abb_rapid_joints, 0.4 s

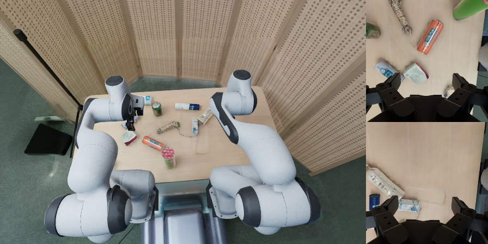R joints 1 -40 0 -153 -1 112 45, 331 -252 308, -1 -1 -100, -100 -1 1, 85. L joints -1 -40 1 -154 0 112 44, 325 248 298, -3 -2 -100, -100 -1 3, 85. Camera -185 6 1218, 48 -2 -88, -4 -100 0
T_ROB_R: MoveAbsJ [0.6,-40.0,-0.1,-152.9,-0.8,112.3,45.0], vmax, fine, tool0;
T_ROB_R: g_MoveTo 84.9;
T_ROB_L: MoveAbsJ [-0.6,-39.7,0.9,-154.0,-0.4,112.5,44.4], vmax, fine, tool0;
T_ROB_L: g_MoveTo 84.9;

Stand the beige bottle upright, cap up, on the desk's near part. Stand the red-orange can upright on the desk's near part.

T_ROB_R: MoveAbsJ [3.0,-31.0,-5.1,-148.6,2.2,116.7,34.3], vmax, fine, tool0;
T_ROB_L: MoveAbsJ [-3.8,-36.5,9.0,-157.1,-5.1,118.8,59.1], vmax, fine, tool0;
